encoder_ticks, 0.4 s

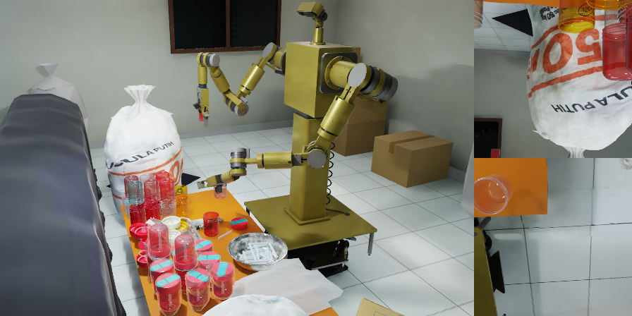R joints -58 83 -109 116 24 -143 -146, 410 -441 393, 0 -3 -100, -2 -100 3, 83. L joints -112 -99 119 -60 -61 55 -104, 505 -32 221, 10 -87 -49, 99 12 0, 83. Camera 989 1675 997, -32 -88 -34, -94 34 0
1385,2989,806,3371,2324,422,382,83,776,916,3407,1363,1350,2671,864,83

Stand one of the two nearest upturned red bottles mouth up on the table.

1384,2990,803,3365,2319,429,382,83,776,914,3407,1363,1352,2671,864,83
